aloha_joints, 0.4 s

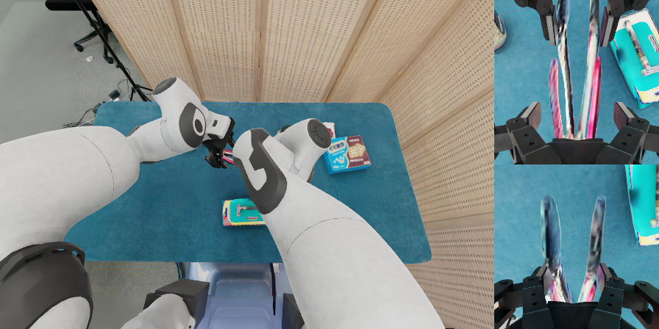R joints 68 17 -44 -127 58 143 37, 520 30 169, 10 42 -90, -98 21 -1, 48. L joints 16 15 -23 -123 -26 131 68, 540 120 166, -9 -41 -91, -98 20 1, 76. Camera 240 16 860, 37 5 -93, 13 -99 0
[0.286, 0.268, -0.398, -2.143, -0.448, 2.288, 1.195, 0.90, 1.183, 0.299, -0.770, -2.225, 1.008, 2.493, 0.653, 0.57]

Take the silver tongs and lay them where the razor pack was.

[0.285, 0.273, -0.397, -2.138, -0.446, 2.287, 1.195, 0.20, 1.184, 0.299, -0.771, -2.226, 1.008, 2.493, 0.653, 0.10]
